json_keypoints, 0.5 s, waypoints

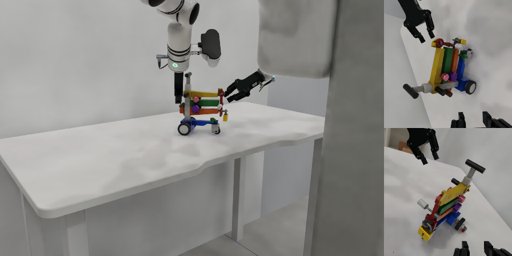R 370 -136 115, 49 69 -53, 87 -32 37, 31. L 331 128 154, 57 -43 -70, -55 43 -72, 35. Camera -465 763 318, 73 -63 -26, -65 -76 0
{"right": {"points": [311.8, -218.4, 179.5, 348.5, -127.4, 106.0, 392.4, -143.8, 124.9]}, "left": {"points": [262.3, 180.0, 238.1, 315.7, 139.9, 134.7, 346.0, 116.6, 173.9]}}

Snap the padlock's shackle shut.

{"right": {"points": [328.2, -229.8, 163.8, 360.8, -137.6, 89.7, 405.4, -150.5, 110.7]}, "left": {"points": [262.6, 179.7, 237.1, 315.8, 139.7, 133.3, 346.8, 116.0, 173.5]}}
